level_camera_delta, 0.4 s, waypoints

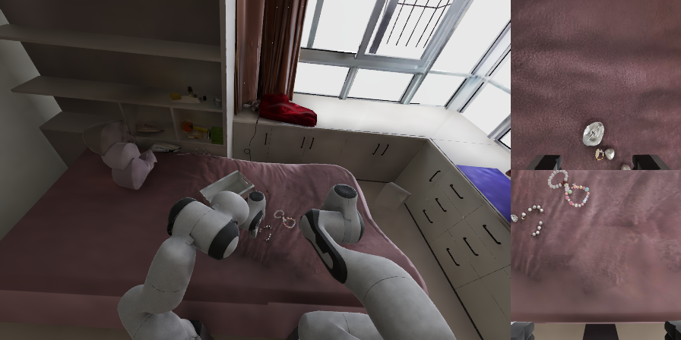R 291 792 436, -2 100 4, 100 2 -5, 78. L 35 1062 624, 3 100 5, 23 -5 97, 45. Camera 1148, 2 71 71, 100 -3 0

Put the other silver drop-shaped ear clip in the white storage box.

L503536503497501502501
